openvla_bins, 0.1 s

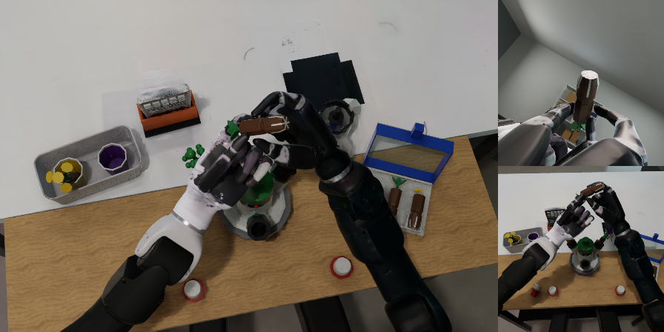R 11 -47 705, -78 13 -61, -4 -99 -16, 28, tips 1 94 168, 0 142 179, -12 94 122, -29 102 125, -46 105 121. L -3 -48 710, 45 -39 -80, 29 -78 55, 20, tips -2 108 157, -3 154 161, 11 110 106, 31 106 108, 49 108 108. Camera 1005, 0 -35 -94

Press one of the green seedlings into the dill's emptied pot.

129 128 129 128 128 128 93 128 128 128 128 128 128 128 128 128 128 128 128 128 128 128 128 128 128 128 128 128 0 128 128 128 128 128 128 128 128 128 128 128 128 128 128 128
